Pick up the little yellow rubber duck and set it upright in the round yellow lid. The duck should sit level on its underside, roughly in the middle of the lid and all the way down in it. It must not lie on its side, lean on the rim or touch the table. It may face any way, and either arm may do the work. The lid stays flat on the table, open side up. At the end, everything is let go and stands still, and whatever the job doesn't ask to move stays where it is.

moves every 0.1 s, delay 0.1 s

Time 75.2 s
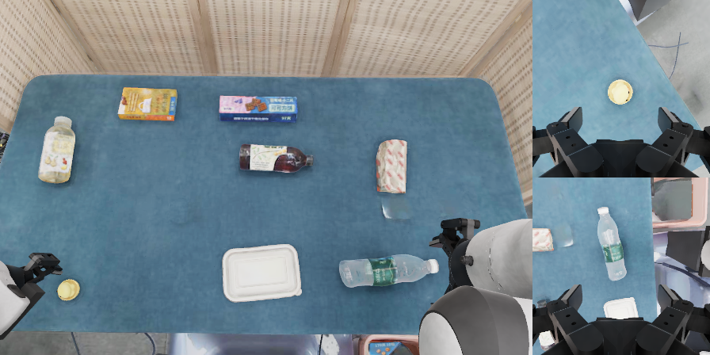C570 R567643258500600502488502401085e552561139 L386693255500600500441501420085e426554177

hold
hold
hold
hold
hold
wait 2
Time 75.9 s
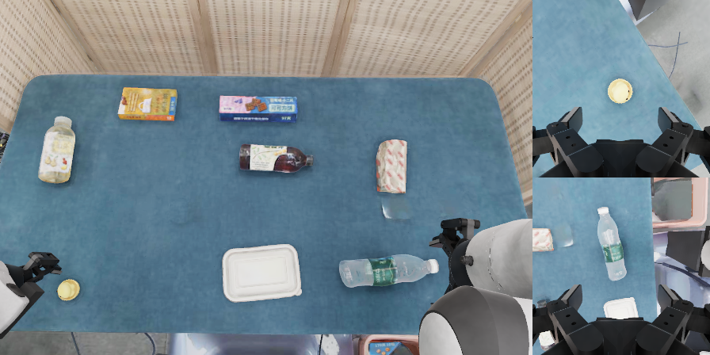C570 R567643258500600502488502401085e552561139 L385693255500600500441500420085e426554177

hold
hold
hold
hold
hold
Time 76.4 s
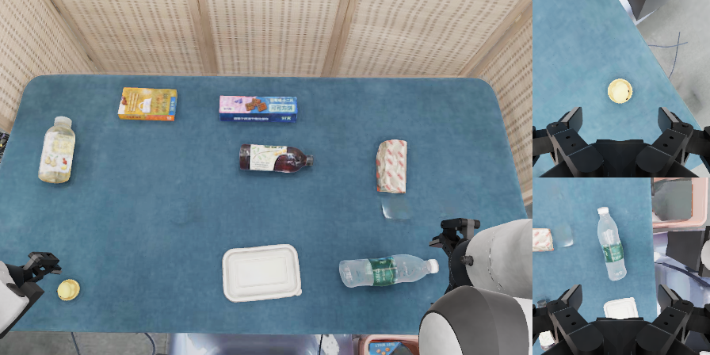C570 R567643258500600502488502401085e552561139 L385693255500600500441500420085e426554177

done
